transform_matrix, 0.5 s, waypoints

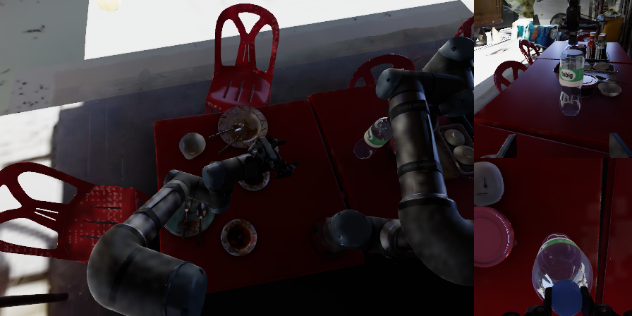R 251 -711 286, 0 0 -100, 21 98 0, 30. L 298 -327 261, 1 -95 -31, -100 -1 0, 88. Camera 12 17 1084, 38 -18 -91, -43 -90 0
right matrix: -0.977 0.212 0.001 0.251 0.212 0.977 0.004 -0.711 0.000 0.004 -1.000 0.286; gripper: 0.030
left matrix: 0.000 -1.000 0.010 0.298 -0.307 -0.010 -0.952 -0.327 0.952 -0.003 -0.307 0.261; gripper: 0.088

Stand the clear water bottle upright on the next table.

right matrix: -0.978 0.208 0.000 0.251 0.208 0.978 0.003 -0.710 0.000 0.003 -1.000 0.280; gripper: 0.000
left matrix: 0.000 -1.000 0.009 0.298 -0.307 -0.009 -0.952 -0.327 0.952 -0.003 -0.307 0.261
